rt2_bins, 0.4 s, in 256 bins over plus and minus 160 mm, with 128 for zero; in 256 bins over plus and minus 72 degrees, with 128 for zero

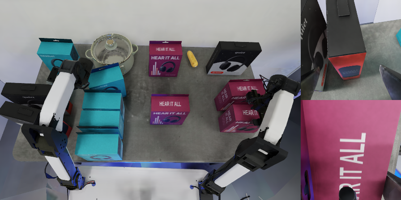R 303 -474 205, -1 -4 -100, -100 -1 1, 78. L 370 386 238, 7 73 -67, 99 -11 -2, 87. Camera -9 -2 945, 44 -2 -90, 3 -100 4

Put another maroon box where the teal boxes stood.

0 96 212 129 128 130 130 146 128 128 128 128 128 128 1
